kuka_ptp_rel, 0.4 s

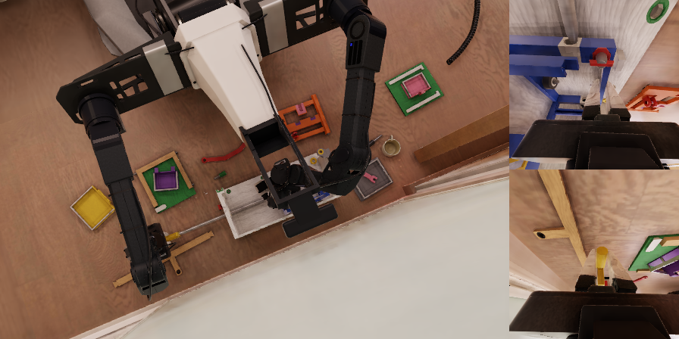R joints -12 120 -47 -45 26 88, 224 -368 49, 1 25 -97, -100 5 0, 18. L joints -41 135 -85 -9 50 61, 207 74 43, 2 25 -97, -100 4 -2, 8. Camera 328 -115 1494, -13 6 -99, 42 91 0

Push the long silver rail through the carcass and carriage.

R: PTP_REL {A1 1.61, A2 -0.18, A3 0.65, A4 -0.83, A5 -1.49, A6 0.86}
R: GRIP(4.5)
L: GRIP(0.0)
